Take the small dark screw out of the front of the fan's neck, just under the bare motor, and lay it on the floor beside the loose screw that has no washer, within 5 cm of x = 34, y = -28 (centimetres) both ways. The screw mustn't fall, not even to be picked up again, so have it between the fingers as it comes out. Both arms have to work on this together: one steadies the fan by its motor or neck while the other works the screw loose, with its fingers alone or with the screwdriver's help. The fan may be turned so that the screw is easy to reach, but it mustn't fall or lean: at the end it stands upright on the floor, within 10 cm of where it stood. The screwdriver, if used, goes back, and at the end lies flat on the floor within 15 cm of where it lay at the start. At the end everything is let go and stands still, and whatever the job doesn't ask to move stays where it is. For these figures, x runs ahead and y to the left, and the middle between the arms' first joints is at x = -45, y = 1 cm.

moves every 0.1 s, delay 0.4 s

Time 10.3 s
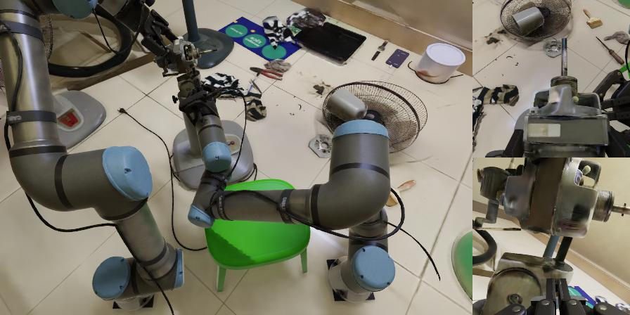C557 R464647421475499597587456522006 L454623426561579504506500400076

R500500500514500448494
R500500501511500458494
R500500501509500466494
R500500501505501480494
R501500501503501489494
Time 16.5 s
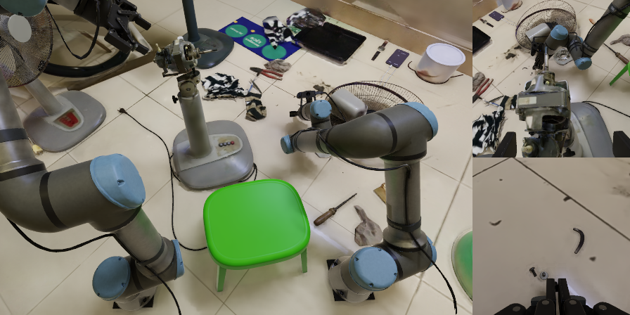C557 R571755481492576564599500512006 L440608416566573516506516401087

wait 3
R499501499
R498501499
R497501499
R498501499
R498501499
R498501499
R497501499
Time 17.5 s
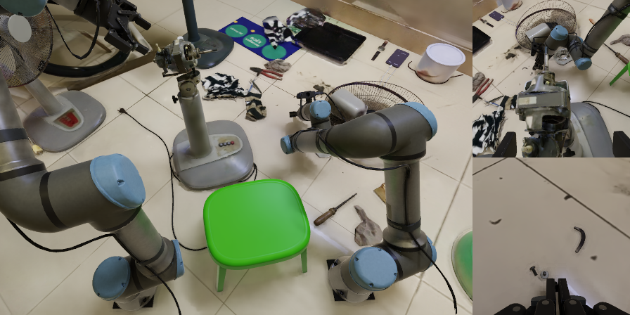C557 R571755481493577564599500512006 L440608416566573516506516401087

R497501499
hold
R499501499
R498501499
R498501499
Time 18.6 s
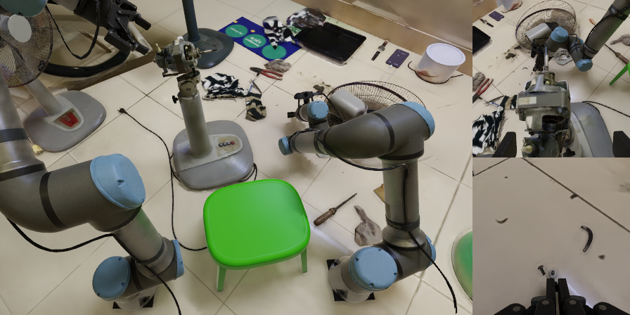C557 R569756481493577564599500512006 L440608416566573516506516401087

R497500500
R497500500
R498500500
R498500500
R497500500
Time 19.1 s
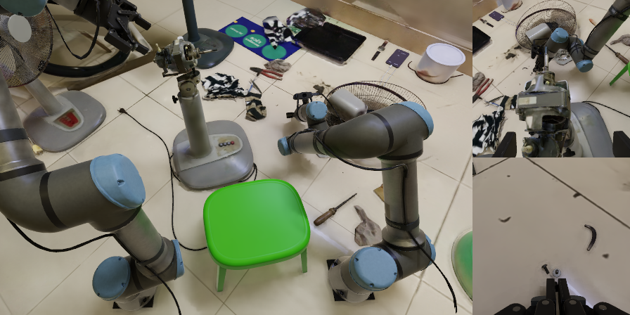C557 R568756481493577564599500512006 L440608416566573516506516401087

R497500500
R497500500
R498500500
R497500500
R498500500
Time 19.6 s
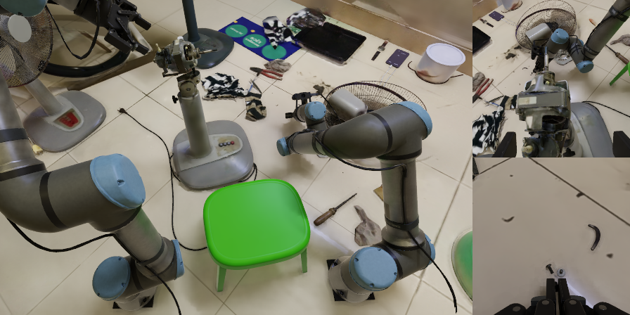C557 R566756480493577564599500512006 L440608416566573516506516401087

hold
R498500500
R498501500
R497501500
R498501500
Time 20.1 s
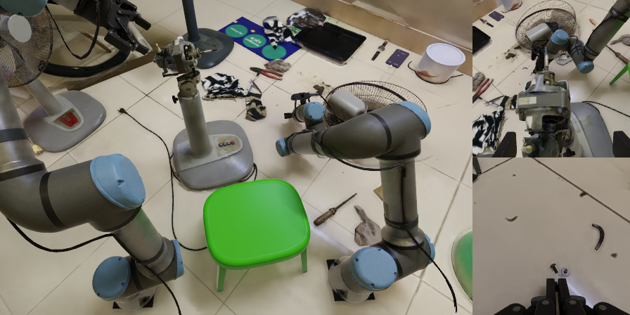C557 R565757480493577564599500512006 L440608416566573516506516401087

R497500500
R498501500
R498501500
R499502500
hold
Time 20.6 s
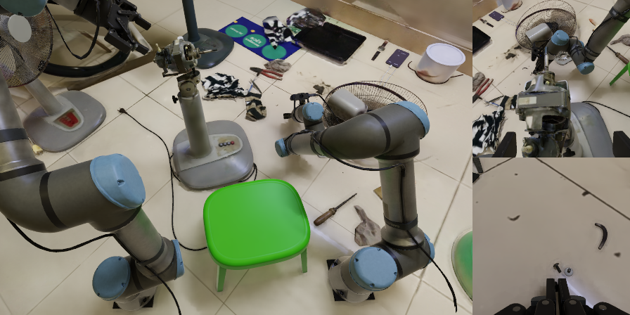C557 R564757480493577564599500512006 L440608416566573516506516401087

R500502500
R500502500
R500502500
R501502500
R501502500
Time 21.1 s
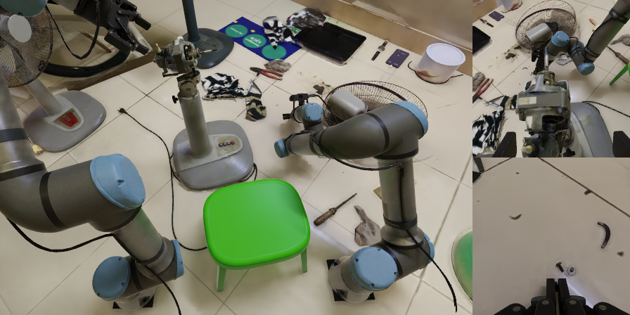C557 R564758480493577564599500512006 L440608416566573516506516401087

R501502500
R500502500
R500503500
R500502500
R501502500
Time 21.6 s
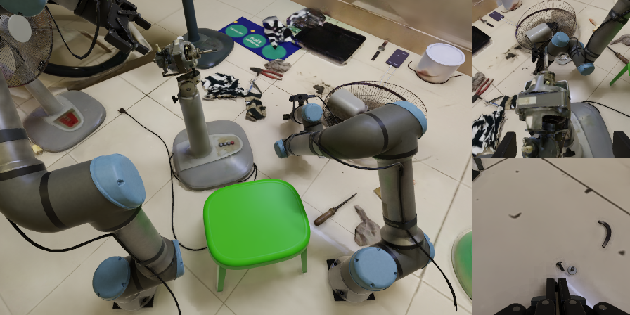C557 R564759480493577564599500512006 L440608416566573516506516401087

R501502500
R501502500
R500500500
hold
hold
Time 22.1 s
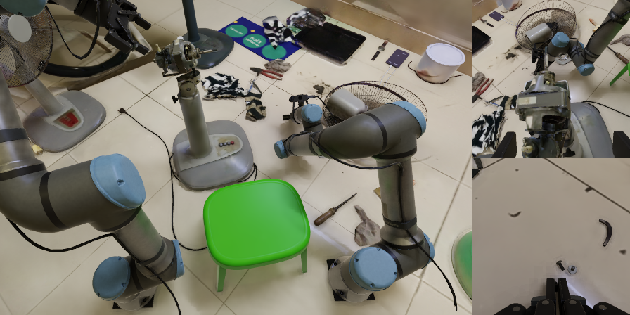C557 R564759480492576564599500512006 L440608416566573516506516401087

R500499499
hold
R500499499
R500498500
R500498500
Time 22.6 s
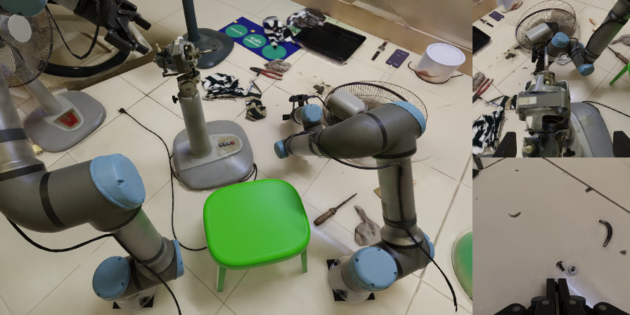C557 R564759480493577564599500512006 L440608416566573516506516401087

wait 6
R500500500501500500514
R500500500501500500511
R501500500500500500511
hold
hold
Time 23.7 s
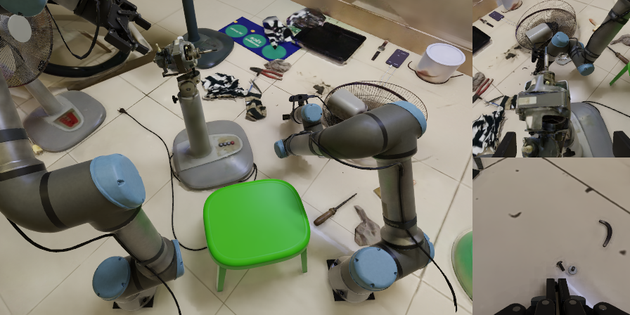C557 R564759480493577564599500512006 L440608416566573516506516401087

hold
hold
hold
hold
hold
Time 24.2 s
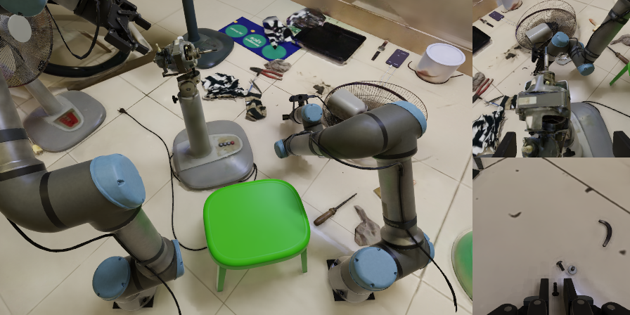C557 R564759480492577564599500512017 L440608416566573516506516401087

hold
R500497498
R500493496
R501482491500500500505
R501475487500500500505
R501465482500500500518
R501461479500500500513
R501463480500500500521
R501469484500500500509
R501479489500500500508
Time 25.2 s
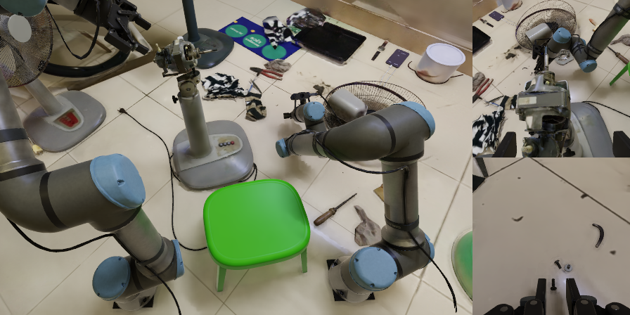C557 R564752477493577564599499512022 L440608416566573516506516401087

R501484491
R500493495
R499497497
hold
hold
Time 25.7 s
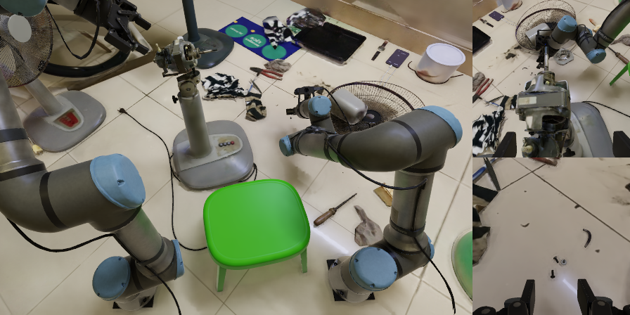C557 R565738470493576564599499512043 L440608416566573516506516401087

hold
hold
hold
hold
hold
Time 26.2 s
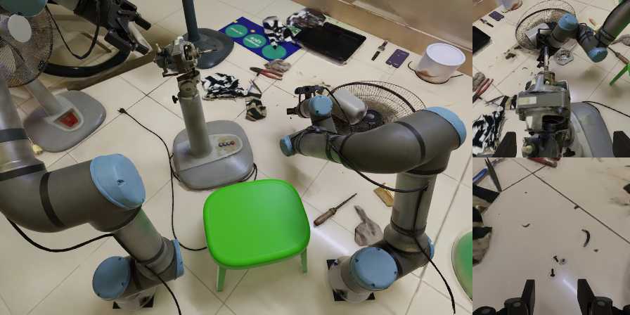C557 R565736469493576564599499512043 L440608416566573516506516401087

hold
hold
hold
hold
hold
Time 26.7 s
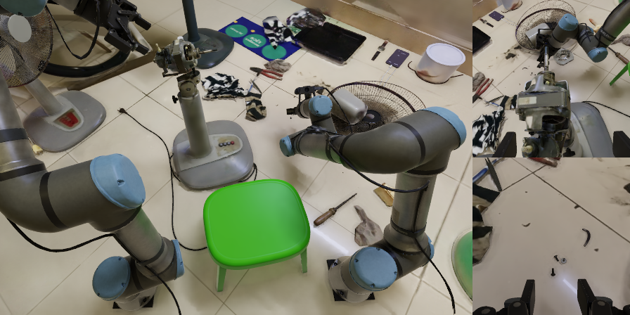C557 R565736469493576564599499512043 L440608416566573516506516401087

hold
hold
hold
hold
hold
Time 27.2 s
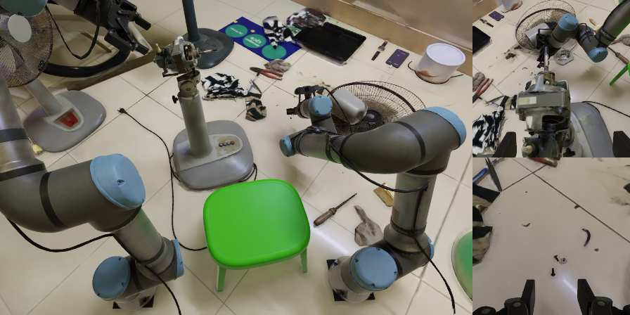C557 R565736469493576564599499512043 L440608416566573516506516401087

done
